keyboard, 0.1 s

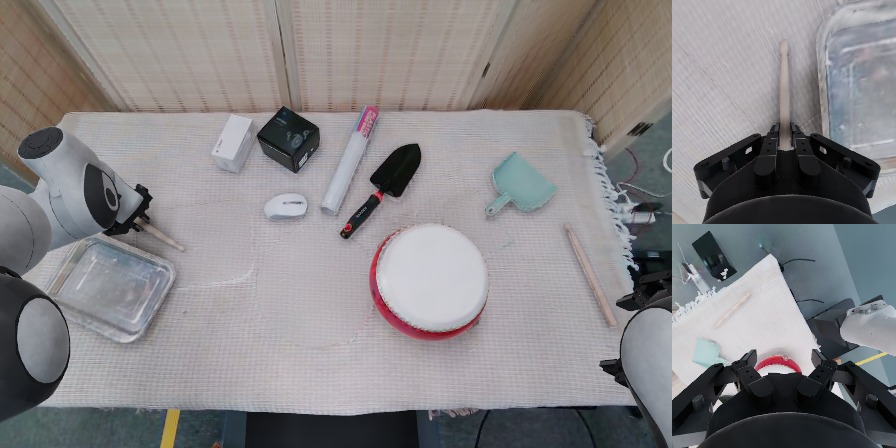R 376 561 64, 1 100 -1, -47 0 -88, 85. L -465 843 351, 0 100 0, -52 0 -86, 15. Camera 869, -1 93 38, 100 1 0

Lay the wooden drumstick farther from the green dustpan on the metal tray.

L> r10 x15
